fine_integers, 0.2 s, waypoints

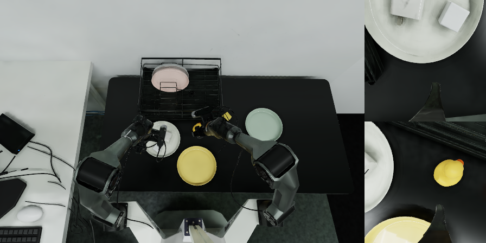R 344 -68 111, 26 15 -95, 33 -94 -6, 53. L 294 204 135, 4 17 -99, -98 22 0, 60. Camera 30 40 1094, 34 -1 -94, -3 -100 0
34366,-6773,11145,-29641,-4919,-4339,5343,29443,20419,13484,-18789,23420,1604,5953

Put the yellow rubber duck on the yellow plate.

36214,-5725,9884,-29748,-3956,-6435,5765,28111,22802,13126,-19256,23144,1947,5986
